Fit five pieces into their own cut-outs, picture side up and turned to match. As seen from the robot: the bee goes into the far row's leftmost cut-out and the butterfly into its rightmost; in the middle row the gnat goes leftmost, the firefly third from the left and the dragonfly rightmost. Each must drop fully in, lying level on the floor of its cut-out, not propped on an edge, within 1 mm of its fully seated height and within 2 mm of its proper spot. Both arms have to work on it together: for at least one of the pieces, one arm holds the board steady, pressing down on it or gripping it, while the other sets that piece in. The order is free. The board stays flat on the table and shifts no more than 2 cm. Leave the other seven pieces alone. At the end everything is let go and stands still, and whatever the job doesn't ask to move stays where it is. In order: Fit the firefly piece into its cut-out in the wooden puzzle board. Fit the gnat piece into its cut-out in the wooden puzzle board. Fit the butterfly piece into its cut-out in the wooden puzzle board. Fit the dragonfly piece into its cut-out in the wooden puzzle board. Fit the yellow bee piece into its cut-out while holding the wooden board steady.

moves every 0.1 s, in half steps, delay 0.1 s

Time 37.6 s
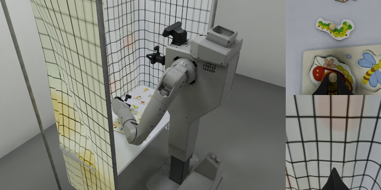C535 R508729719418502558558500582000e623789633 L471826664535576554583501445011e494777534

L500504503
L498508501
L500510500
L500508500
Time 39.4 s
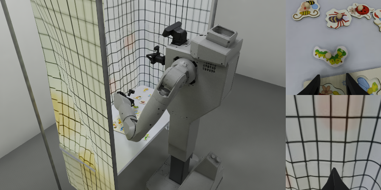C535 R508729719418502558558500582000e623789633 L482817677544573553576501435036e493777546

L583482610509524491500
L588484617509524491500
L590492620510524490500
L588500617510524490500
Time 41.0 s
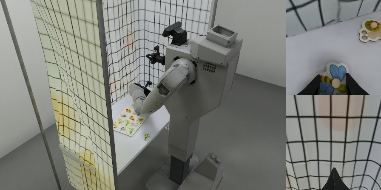C535 R508729719418502558558500582000e623789633 L520827722567561542552500415036e507772595

Le489496498
Le489496498
L494498499
L488498501
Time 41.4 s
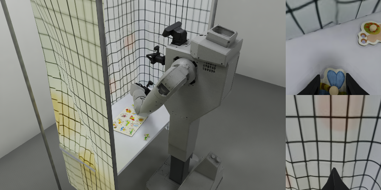C535 R508729719418502558558500582000e623789633 L522826723568561541552501414036e506772596

L492500499
L494502499
L498502497
hold
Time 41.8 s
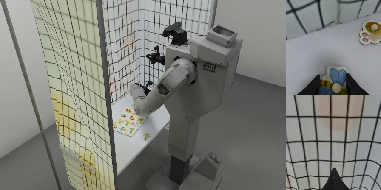C535 R508729719418502558558500582000e623789633 L521827723567561542552501415036e506772596

hold
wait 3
L499502496
L499504491
L498508487
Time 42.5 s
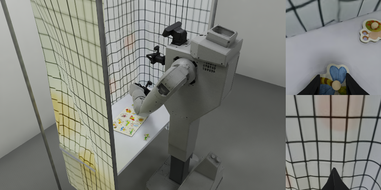C535 R508729719418502558558500582000e623789633 L520827722567561542552501415036e506772595

L498506487
L501506492
L502504496
hold
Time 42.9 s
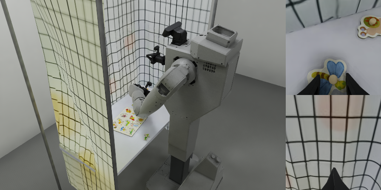C535 R508729719418502558558500582000e623789633 L520828720567562542552501415036e505773594

hold
L502500499502500499464
L502500499500500500464
L502500499500500500479
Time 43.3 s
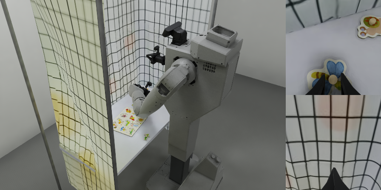C535 R508729719418502558558500582000e623789633 L520828720567561542552501415011e505773593

L500500500500500500490
L500500500500500500490
L500500500500500500490
L500492500
L500484500
L496466491504490495490
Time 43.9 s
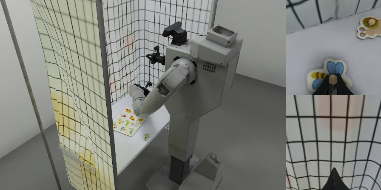C535 R508729719418502558558500582000e623789633 L520825720567561543553501415011e506774590

L491452481507482490490
L482454461514470482490
L478470446513462481490
L487492452507474485490
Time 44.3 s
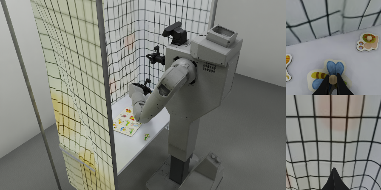C535 R508729719418502558558500582000e623789633 L516815717562550560568503426011e507778581

L494502450506474488490
L492496466507476492490
L487474465513470491490
L496490464509478491490
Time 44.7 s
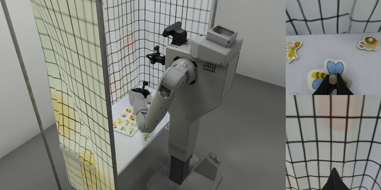C535 R508729719418502558558500582000e623789633 L514814710554543572580503440011e514785565

L486496453507470492490
L489504458504474495490
L486496453505470494490
L492498459504474495490
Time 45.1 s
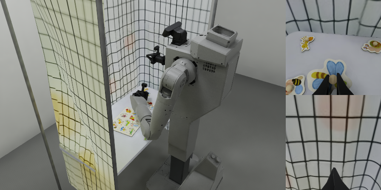C535 R508729719418502558558500582000e623789633 L510813702539538584590501457011e523788554

L482496451503468498490
L488502457500474497490
L487502448499468498490
L492504459499474498490
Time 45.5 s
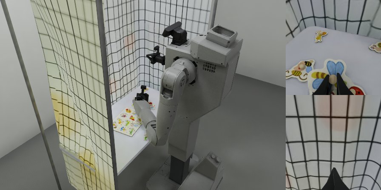C535 R508729719418502558558500582000e623789633 L505812694521537591597501477011e533789543

L482500449494464499490
L491506460493474498490
L482502449492466499490
L491502464494476499490
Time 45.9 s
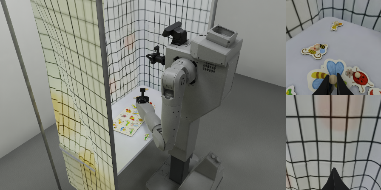C535 R508729719418502558558500582000e623789633 L500813685501541591600500499011e544789535

L482502451489466498490
L479512436482456496490
L470516428475450493490
Re500500497 L499514461486474491490e543494491
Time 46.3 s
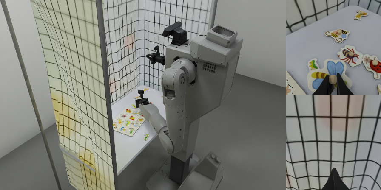C535 R508729719418502558558500582000e623789633 L493815672475552582596502529011e555788532

Re502500499 L511504495498494494490e492500489
L489506481493484498490
L465524456483474497490
Re500500497 L486520471489484495490e517498500
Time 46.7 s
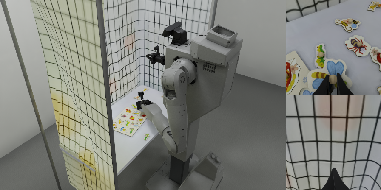C535 R508729719418502558558500582000e623789633 L489818666466559573591502541011e560788531

L508518487495492494490
L497520482495494496490
L482520476494492499490
L490518480
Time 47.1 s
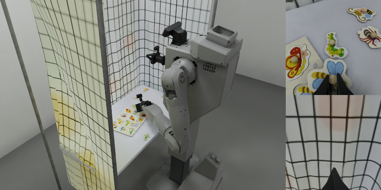C535 R508729719418502558558500582000e623789633 L489821663464561570589500545011e563787530

L498516487
L496516488
L492514486
L493510488
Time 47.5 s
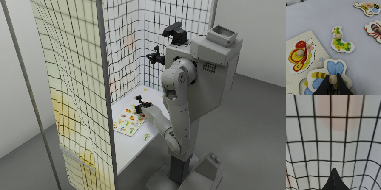C535 R508729719418502558558500582000e623789633 L489823661464562570589501545011e563787529

L497510490
L499508491
L497508492
L499506496
